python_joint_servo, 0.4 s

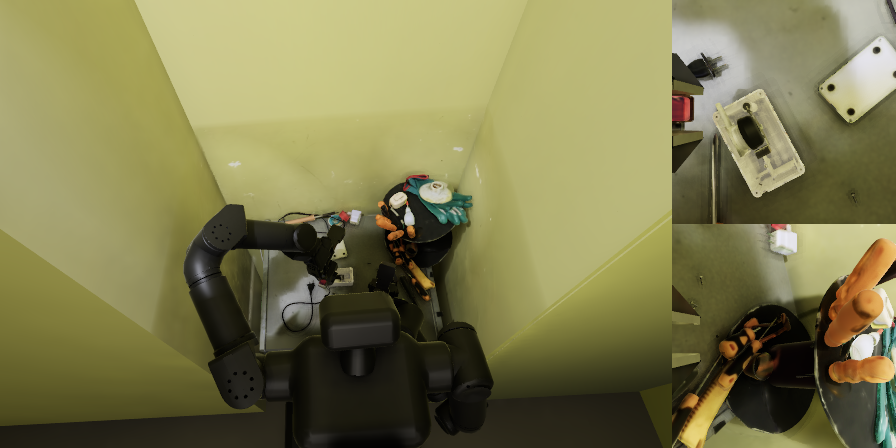R joints 13 -11 30 -144 -43 46 -83, 345 -132 132, 76 -32 -57, -38 -92 0, 23. L joints -115 24 -133 -108 155 32 42, 368 71 93, 6 -4 -100, -48 -88 0, 28. Camera -171 35 1303, 53 -1 -85, -5 -100 -2
right.servo_j([0.234, -0.194, 0.526, -2.514, -0.751, 0.807, -1.447])
right.gripper.move(0.023)
left.servo_j([-2.002, 0.427, -2.316, -1.892, 2.702, 0.551, 0.728])
left.gripper.move(0.028)

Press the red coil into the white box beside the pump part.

right.gripper.move(0.024)
left.servo_j([-1.941, 0.366, -2.259, -1.968, 2.926, 0.181, 0.898])
left.gripper.move(0.000)
